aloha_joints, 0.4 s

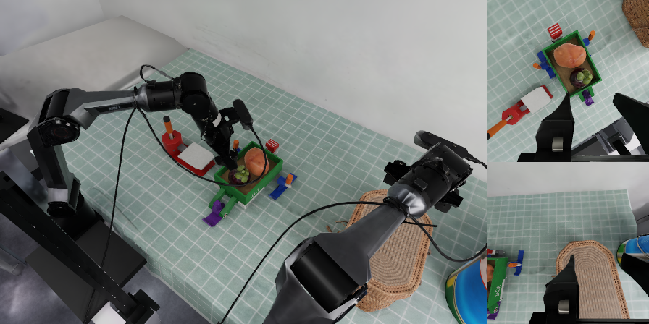R joints -15 105 -104 9 64 -16, 461 -391 242, 49 0 -87, 0 -100 0, 80. L joints -43 104 -100 3 73 -9, 319 18 202, 22 -15 -96, -56 -83 0, 75. Camera -67 -331 826, 49 38 -79, 61 -79 -1
[-0.752, 1.820, -1.738, 0.046, 1.278, -0.162, 0.75, -0.259, 1.829, -1.819, 0.155, 1.125, -0.287, 0.80]

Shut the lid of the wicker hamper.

done
